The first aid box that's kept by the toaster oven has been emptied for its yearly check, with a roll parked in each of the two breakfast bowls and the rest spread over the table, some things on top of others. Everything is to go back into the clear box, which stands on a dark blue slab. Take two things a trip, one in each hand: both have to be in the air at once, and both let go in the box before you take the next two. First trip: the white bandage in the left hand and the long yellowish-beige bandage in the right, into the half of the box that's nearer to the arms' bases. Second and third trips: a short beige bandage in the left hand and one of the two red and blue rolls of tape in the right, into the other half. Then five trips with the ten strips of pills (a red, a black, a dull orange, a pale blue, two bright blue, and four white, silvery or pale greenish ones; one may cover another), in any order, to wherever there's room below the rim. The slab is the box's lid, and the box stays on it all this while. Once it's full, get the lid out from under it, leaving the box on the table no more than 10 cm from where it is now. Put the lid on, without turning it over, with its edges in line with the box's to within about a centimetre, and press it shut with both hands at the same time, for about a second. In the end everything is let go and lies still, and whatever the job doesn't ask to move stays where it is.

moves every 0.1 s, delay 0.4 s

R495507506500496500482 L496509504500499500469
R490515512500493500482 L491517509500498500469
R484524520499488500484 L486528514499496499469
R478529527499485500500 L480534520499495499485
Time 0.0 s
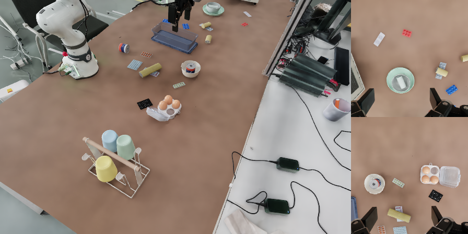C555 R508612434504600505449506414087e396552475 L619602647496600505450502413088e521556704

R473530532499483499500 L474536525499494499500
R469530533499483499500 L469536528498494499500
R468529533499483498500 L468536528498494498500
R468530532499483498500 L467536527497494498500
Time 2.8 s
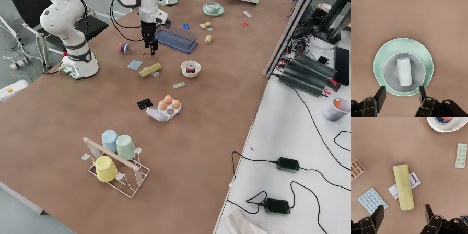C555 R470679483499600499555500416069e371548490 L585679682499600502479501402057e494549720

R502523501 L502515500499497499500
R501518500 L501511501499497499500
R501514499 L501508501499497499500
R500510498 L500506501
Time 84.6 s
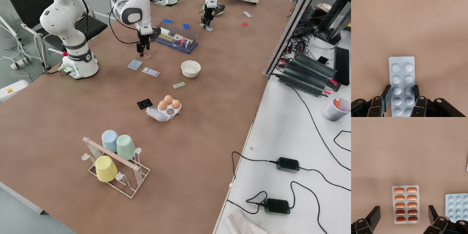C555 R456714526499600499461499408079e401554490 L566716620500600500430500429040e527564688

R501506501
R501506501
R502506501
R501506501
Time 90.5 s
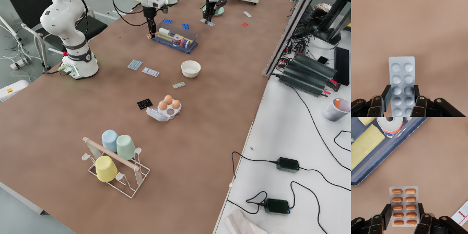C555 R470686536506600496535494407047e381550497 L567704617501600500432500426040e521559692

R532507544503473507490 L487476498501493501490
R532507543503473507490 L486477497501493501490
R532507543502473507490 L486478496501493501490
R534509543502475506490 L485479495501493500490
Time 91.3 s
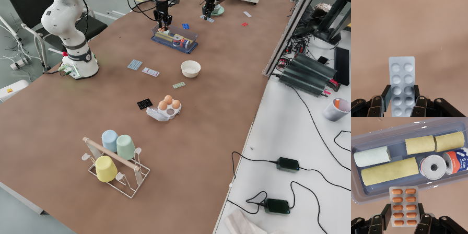C555 R487686556505600497577494437047e406556494 L564695614500600499436500423040e516556694

R518541519502497506490 L486486497501494501490
R512542513502499506490 L485486496501493501490
R509538509501500505490 L483486494501493501490
R507534508502501504490 L482486492501493500490
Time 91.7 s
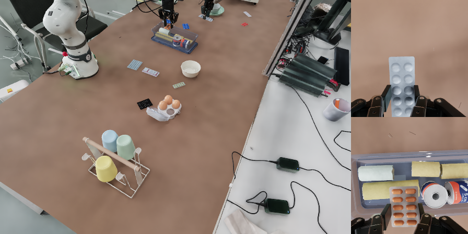C555 R495689566505600498586495450047e417563495 L561693611500600499438499422040e514556694

R506525508502501503490 L482487492501493500490
R506518508502501503490 L482488492502493500490
R506512507502501503490 L483489493502493501490
R506510506502501503490 L484490492502493501490
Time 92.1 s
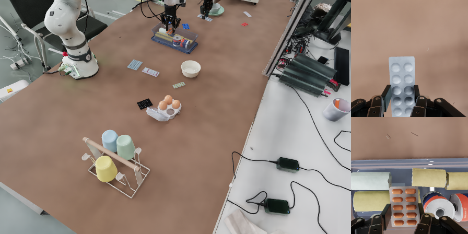C555 R497699568502600498587497451047e425569497 L558691608500600499440499420040e514556694

R505510506502500503514 L485492492502493500490
R504511505502500503509 L485494491501493500490
R503496503501500503509 L485495491502494500490
R502479501 L486496490502494500490
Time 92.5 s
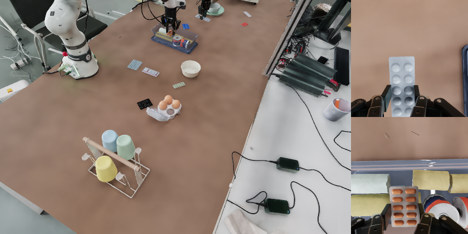C555 R498701568502600498587497451047e427571497 L554690604500600499443499418040e512556693

R500474499 L489497493502495500490
R494467487501501502516 L491498493502495500490
R487465474501502503516 L492500493502495501490
R483464465501503503515 L492500493502495501490
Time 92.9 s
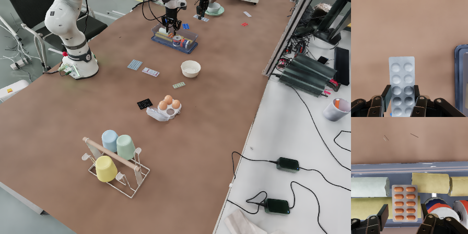C555 R499702569502600499587498450056e428572497 L550688601500600499446499416040e512556693

R478472454500504503500 L487501486502496500490
R474481448500504502500 L482501479502496500490
R471489445500504502500 L479500474502497500490
R471493445501504502500 L476500469503497500490
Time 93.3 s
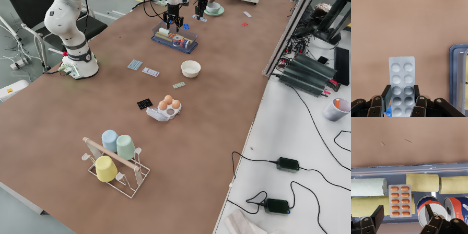C555 R502695568502600500586498449071e426570496 L548688599500600498447499415040e511556692

R471495445501504501500 L475501465503497499490
R473495446501504501500 L475501462503497499490
R473495447501505500500 L474502460502497499490
R474495447501505500500 L474502459502497499490
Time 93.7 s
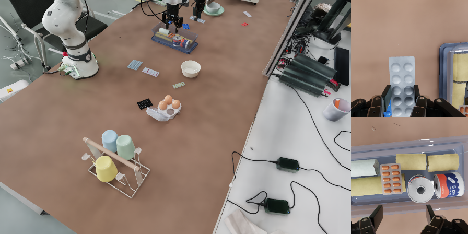C555 R499691555501600499583499445072e419563492 L542688593499600498448498414040e512557689

R474495448501505500500 L475501460502497499490
R475495447500505500500 L475502460503498499490
R476495446500505499500 L475504460502498499490
R477495446500505499500 L475505460502497499490
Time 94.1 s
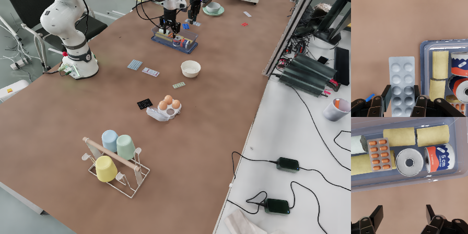C555 R495691540500600500580500441072e412559489 L534688582499600498449498414040e513560683

R477495445500505499500 L482514469502497499490
R477495444500505499500 L489521479502497499490
R477495446500505499500 L496527487502497499490
R478496446500505498500 L503526494502497499490
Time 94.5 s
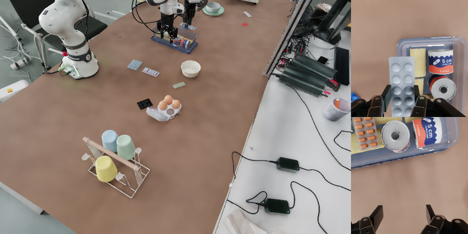C555 R491691526499600500577501437072e404555488 L525688571499600498448498414040e513565676

R478496446500506498500 L506523497501497498490
R478496447500506498500 L507519499500497498490
R478496446500506499500 L505511499500497497490
R478496447500505499500 L504504499500497497490
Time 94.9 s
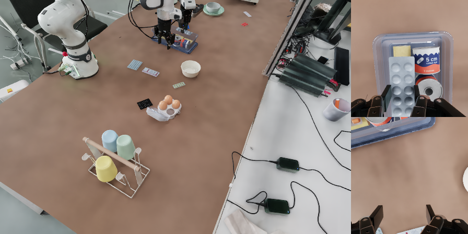C555 R488691512498600500574501433072e398553487 L520694565498600500448499415040e514570669

R478496448501505499500 L503500499500497497490
R478496449501505498500 L502498498499497498490
R478496449501506498500 L503497498499497498490
R478496451500506498500 L503497498499497498490
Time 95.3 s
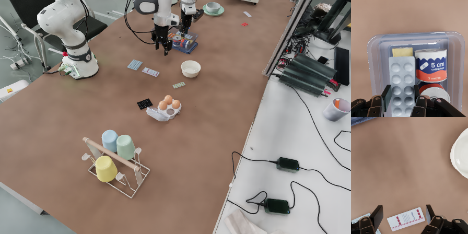C555 R485691497499600499570501429072e393551487 L521701565498600501448499414040e516573667

R481496465500504498500 L502498499500498498490
R483496471500503498500 L501498500
R484496476501503499500
R484496476501503499500
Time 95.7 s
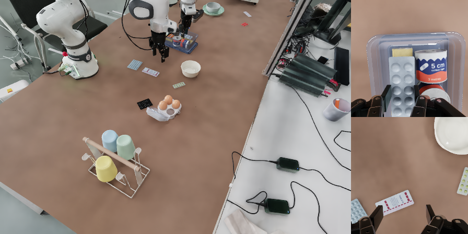C555 R481691482499600500567501425072e390550486 L521701565498600500449499414040e516573667

R484496477501503499500 L499498500
R485496481 L499499501
R485496485
R486496488
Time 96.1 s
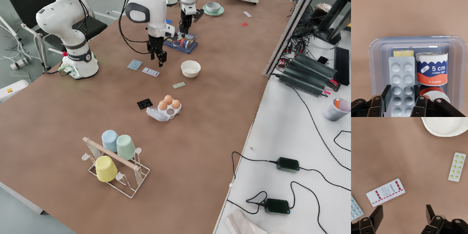C555 R479691474499600499564500423072e389550485 L522701565500600500450500413040e516573667

R486495488501502498500
R486495488
R486495487
R486496489
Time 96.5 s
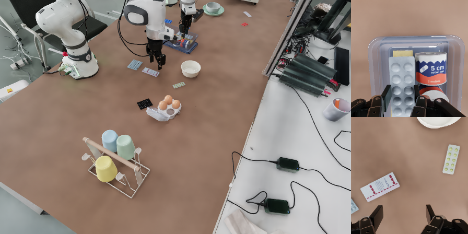C555 R478691469499600499563500422072e389550484 L521701564500600500450500413040e516573666

R487496492
R488496495
R488496497
R488496497
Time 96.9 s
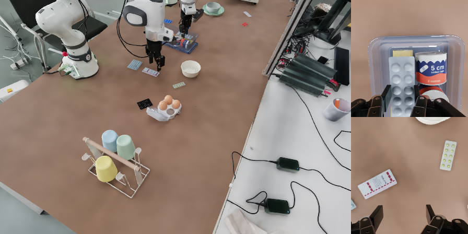C555 R477691466499600499562500422072e388550484 L521701564500600500450500413040e516573666

R488496497
R490496497
R493496498
R496498500
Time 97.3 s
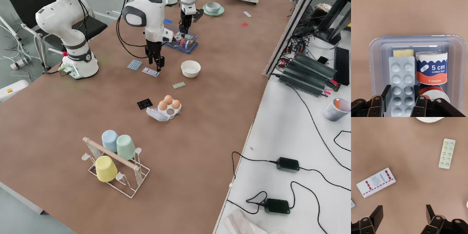C555 R477691465499600500562501421072e388550484 L521701565500600501450500413040e516573666

hold
R501501502
R503502502
R503502502
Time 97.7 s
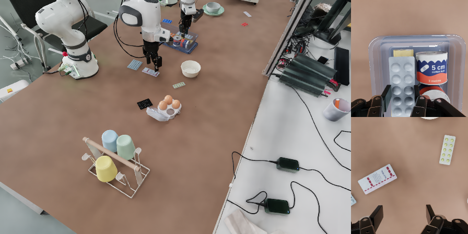C555 R474690464500600500561500421072e385549486 L521701565500600501450500413040e516573667

R503502502
R503502501
R503502500
R503502500
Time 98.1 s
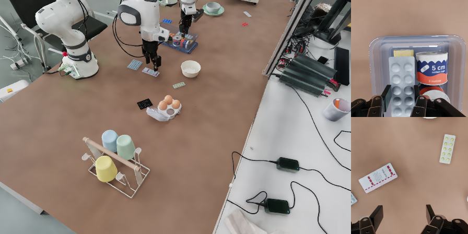C555 R474689464501600500561499421072e384549487 L521701565500600500450500413040e516573667

R503502500
R503502501
R503501501
R503501501
R502500500
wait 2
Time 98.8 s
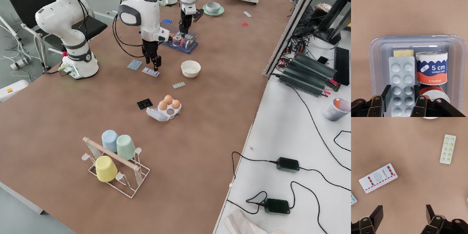C555 R474690464501600500562499421072e384549487 L521701565500600501450500413040e516573667

hold
hold
hold
R497499490499501501500 L500500500500500500514
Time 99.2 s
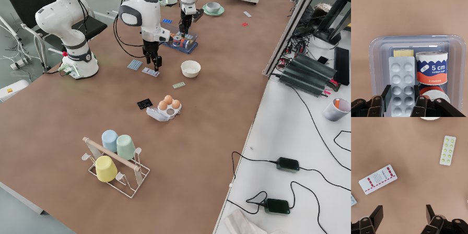C555 R474690464501600500562500421072e385549486 L521701565500600501450500413040e516573667

R494499480499502501500 L500500500500500500510
R491499467499503501500 L498490497500500500540
R489499458499504501500 L497480495500500500537
R488499452499503501500 L497469499500506500529
R487499450499503501500 L498462503500511500517
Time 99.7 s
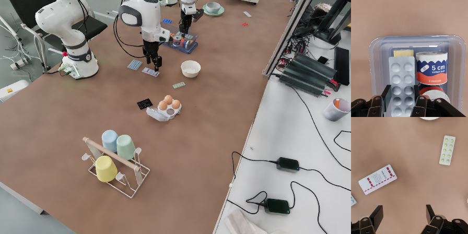C555 R474690463501600500561500421072e385549486 L521701565500600500450500413042e516573667

R487500450 L500470518499516501505
R488502451499502501500 L502480532499519502500
R488507452499502502500 L502493545500520502500
R488512452499502502500 L501500552500520503500
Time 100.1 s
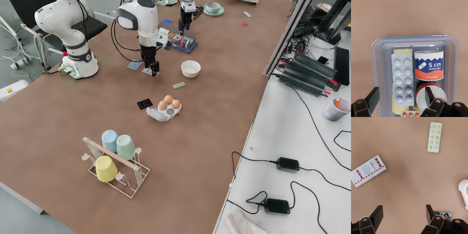C555 R472689453501600501556500417072e385549484 L521696564501600501448501414078e515571669

R489519455498501502500 L499501552499520503500
R491525456498501502500 L498500551498519503500
R492532461498501501500 L498499551498519503500
R494538466499501501500 L498497550497519503500
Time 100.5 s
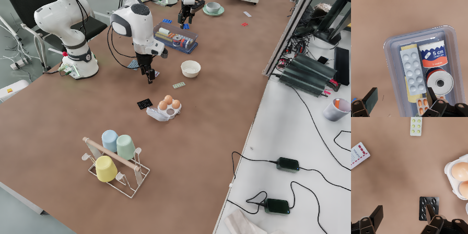C555 R468690439501600501552500415072e386550481 L523689572503600502433503426080e514565675

R495543472 L499498549497519503500
R496545477 L500499549497519502500
R497543483498498501500 L501503547497519502500
R498539488498497501500 L500506546496519502500
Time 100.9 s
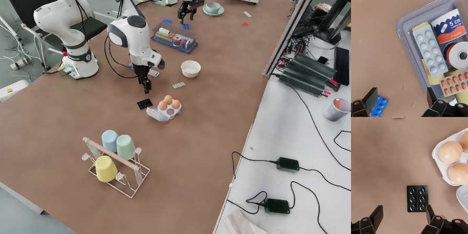C555 R465696428501600501548501412072e391551474 L524690587502600503419503441080e511559684

R499531491498498501500 L500512542496519502500
R499524494498498501500 L501517540496519502500
R500514495498499501500 L501524534496519501500
R500507496497499501500 L501530528496518502500
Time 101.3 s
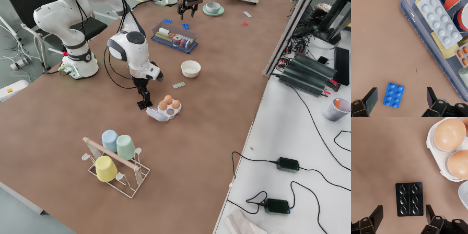C555 R464710422501600502548501412072e399556463 L526692603501600504408502461080e506554693

R499502496497499501500 L501533519496512501500
R499500497497499501500 L502532511497507501500
R498500497497499501500 L502531504497504501500
R498500497497498501500 L501530498497502502500
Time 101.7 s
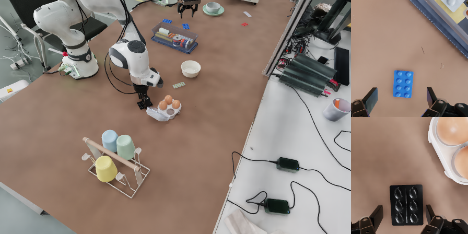C555 R464716421501600502548502412072e403559459 L526698614501600503403502477080e503553697

R498500499 L501528494497500502500
L500525493497499502500
L499521492497498502500
L498516491498498502500
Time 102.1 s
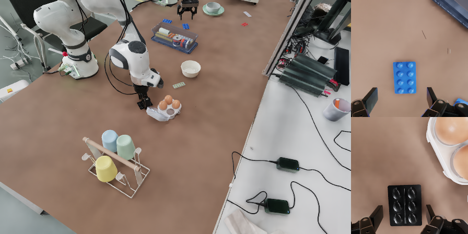C555 R464716421500600501548501412072e404559459 L526705621502600503401502487080e506553696

R498500501 L498514490498498501500
R498500500 L498514489498498501500
R498500501 L499514488497498501500
R498500501 L499514488497498501500
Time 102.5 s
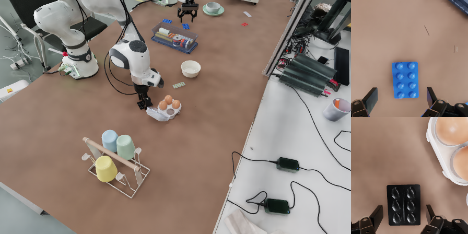C555 R464716420500600500549500413072e404559459 L527711622501600502401501487080e510555693

L500512488497499501500
L500510488498499501500
L500508488498498501500
L500507487498498501500
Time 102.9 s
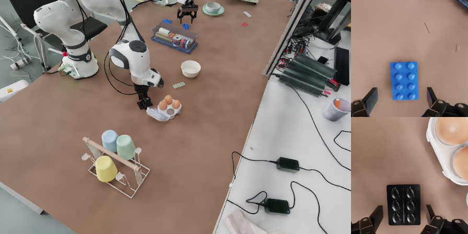C555 R464716420500600500549500413072e404559459 L527713623501600502401501487080e512556691

L500506487498498501500
L500506487497498501500
L500506489
L500506493
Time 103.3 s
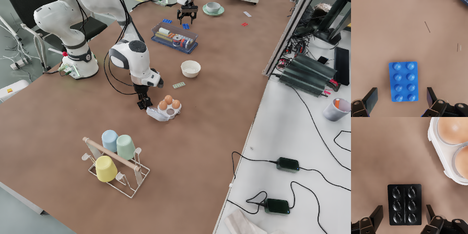C555 R464716421500600500549500413072e404559459 L527714623501600502401501487080e513557690

L500504496
L500501498
hold
L500497501
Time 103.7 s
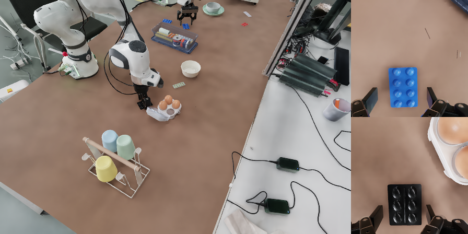C555 R464716421500600500549500413072e404559459 L527715620501600500401501486080e514558689

L500497501
L500497502
L500497502
L500497502
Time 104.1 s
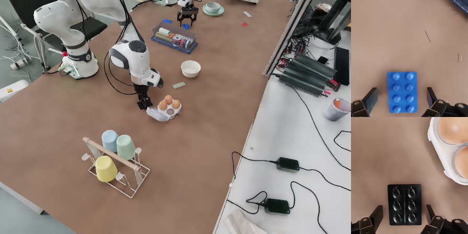C555 R464716421500600500549500413072e404559459 L527717619500600500401500485080e515559687

L500497502
L500497502
L500497502
L500497502
L500497502
L500498502
L499498503
L499499503
L499500503
L499500502
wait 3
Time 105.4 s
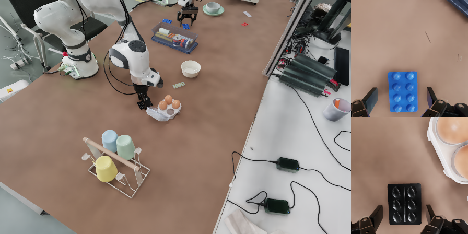C555 R464716420500600500549500413072e404559459 L527716619500600500401500485080e515558688

hold
R500500500500500500460 L500500500501500500460
R500500500500500500460 L500500500501500500460
R500500500500500500460 L500500500501500500460
R500500500500500500460 L501500500501500500460
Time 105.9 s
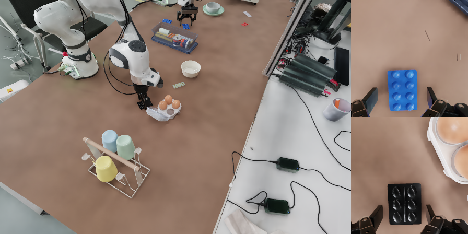C555 R464716420500600500549500413072e404559459 L526716620500600500401500486080e514558688

R500501501500500500460 L501500500501500500460
R500501500500500500460 L501500500500500500460
R501500500500500500460 L501500499500500500460
L501500499500500500460
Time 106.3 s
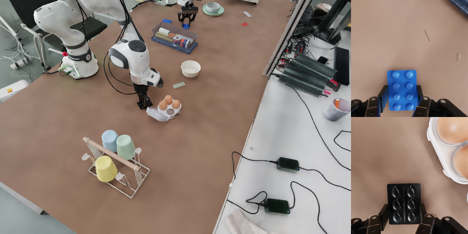C555 R464716420500600499549500413053e404559459 L526716620500600500401500485047e514558688

hold
hold
hold
hold
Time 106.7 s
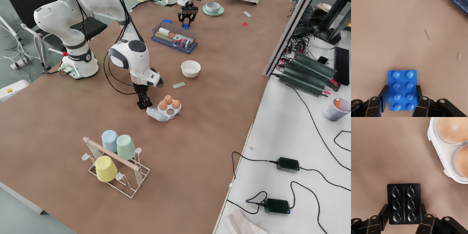C555 R464716421500600500549500413053e403559459 L526716620500600500401500485047e514558688

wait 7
R501490500 L500485500500502501490
R501479500 L500469500500504501490
R500464501501498500490 L496449497500510501490
R499452504501496501490 L494435495500516500490
R501446511501495500490 L484433487499519499490
R503444519502494500490 L475436480499521498490
R504454527502494499490 L467454474499520499490
R503464533502494499490 L463471469499518501490
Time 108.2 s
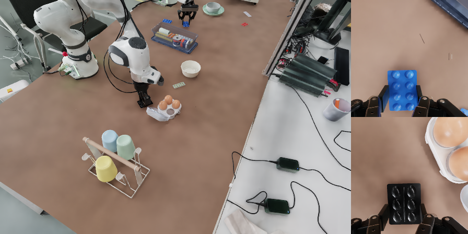C555 R464709420499600499551499414053e399556463 L525706618498600501400498492047e508555694

R503474535503495499490 L462484468499516503490
R504483539503495499490 L462495466499516504490
R506487542503495499490 L462500464500516505490
R507490543503495499490 L462505462500516505490
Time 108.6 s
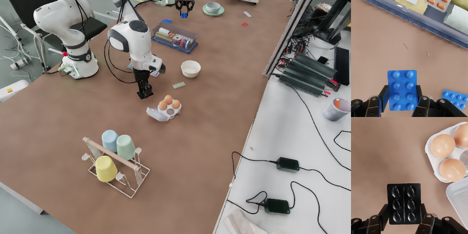C555 R466695423499600497555498417053e392552472 L520691613503600501400503509047e496551702

R507493544503496499490 L462508460501517505490
R508495545503496499490 L461510458501517505490
R507497544503497499490 L461511458501516505490
R508498545503497499490 L460511458501515504490
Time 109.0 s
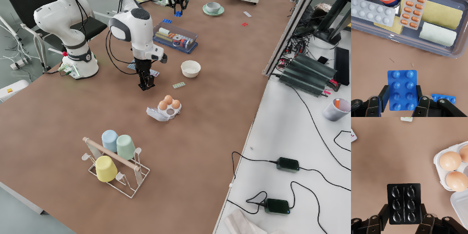C555 R468689432499600497561498420053e387550479 L508685604504600500403504524047e495551700

R508498546504498499490 L459511458501514504490
R508498545504498499490 L460511459501512504490
R508498547503497499490 L461520461501508504490
R508498549503497499490 L464530463501504504490
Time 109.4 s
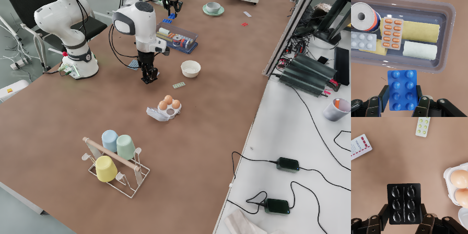C555 R471688443499600497565498424053e386549482 L498686594503600499408503540047e499553694

R507498544503497500490 L470533469501502504490
R507498547503497500490 L479540476502501504490
R508498549503497500490 L487543482501500504490
R507498542503498499490 L492536486501500503490
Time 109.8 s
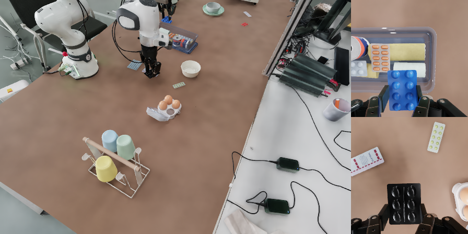C555 R473688452499600497568498427053e386549484 L488686586503600499413504549047e502556686

R509497545503497499490 L493532488500500503490
R510497547503497499490 L493528489499500503490
R509497541504498499490 L493522490499500503490
R512497545504498499490 L494518491499500503490
